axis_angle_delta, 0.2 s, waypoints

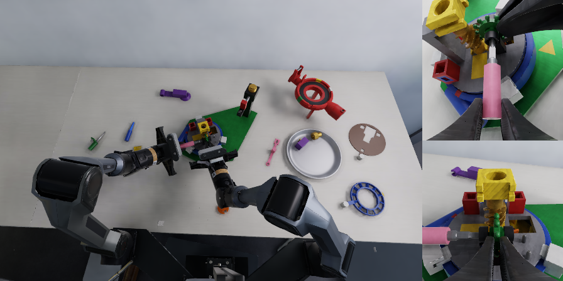R 336 53 74, 89 32 -33, 33 -94 -1, 5. L 323 148 74, 54 -55 -64, -84 -30 -44, 16. Camera -17 24 871, 42 2 -91, 5 -100 0

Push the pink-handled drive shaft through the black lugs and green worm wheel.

right position: 0.0 0.1 0.0; rotation: 0.71 0.67 0.21 0.6; gripper: 0.0
left position: 0.0 -0.1 0.0; rotation: -0.80 -0.59 0.09 0.8; gripper: 0.0
